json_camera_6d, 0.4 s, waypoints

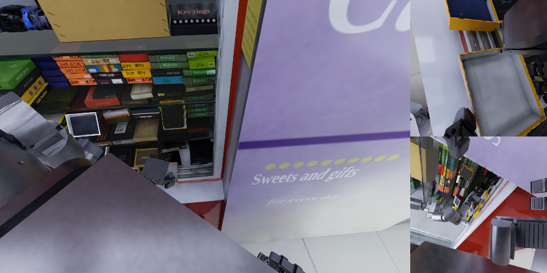R 182 388 589, -65 -66 39, 22 -65 -73, 121, tips -60 -29 152, -101 -167 146, -76 -187 143, -6 -90 63. L -194 183 920, 2 66 75, -32 -71 63, 96, tips -58 62 141, -87 180 129, -56 189 129, -11 105 33. Base. Head 34 49. Camera 879, 0 -66 -75
{"right": {"position": [0.182, 0.388, 0.589], "rotation": [-0.731, 0.386, -0.562, 0.219, -0.647, -0.730], "gripper": 0.121, "thumb": [-0.060, -0.029, 0.152], "index": [-0.101, -0.167, 0.146], "middle": [-0.076, -0.187, 0.143], "ring": [-0.006, -0.090, 0.063]}, "left": {"position": [-0.194, 0.183, 0.920], "rotation": [-0.946, 0.259, -0.195, -0.323, -0.708, 0.628], "gripper": 0.096, "thumb": [-0.058, 0.062, 0.141], "index": [-0.087, 0.180, 0.129], "middle": [-0.056, 0.189, 0.129], "ring": [-0.011, 0.105, 0.033]}, "base": [0.000, 0.000, 0.000], "head": [0.600, 0.852]}

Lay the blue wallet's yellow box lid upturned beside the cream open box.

{"right": {"position": [0.182, 0.388, 0.589], "rotation": [-0.732, 0.385, -0.562, 0.218, -0.649, -0.729], "gripper": 0.124, "thumb": [-0.060, -0.030, 0.151], "index": [-0.101, -0.167, 0.146], "middle": [-0.076, -0.186, 0.143], "ring": [-0.006, -0.090, 0.063]}, "left": {"position": [-0.194, 0.186, 0.925], "rotation": [-0.943, 0.261, -0.207, -0.331, -0.685, 0.649], "gripper": 0.088, "thumb": [-0.058, 0.062, 0.141], "index": [-0.087, 0.180, 0.129], "middle": [-0.056, 0.188, 0.129], "ring": [-0.011, 0.105, 0.032]}, "base": [0.000, 0.000, 0.000], "head": [0.597, 0.851]}
